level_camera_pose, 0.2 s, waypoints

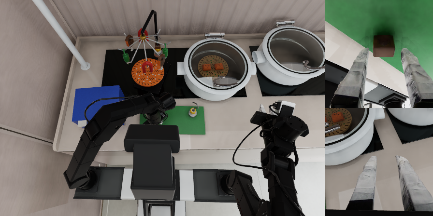R 380 603 242, 27 42 87, 96 0 -29, 28. L -39 804 229, 7 100 -7, 72 -1 69, 42. Camera 844, -1 93 37, 100 1 0
R595651310527542587596500471028 L490701307507600493572499569042

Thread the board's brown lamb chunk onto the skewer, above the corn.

R595651310526542587596499472028 L490703307506600494573500569042
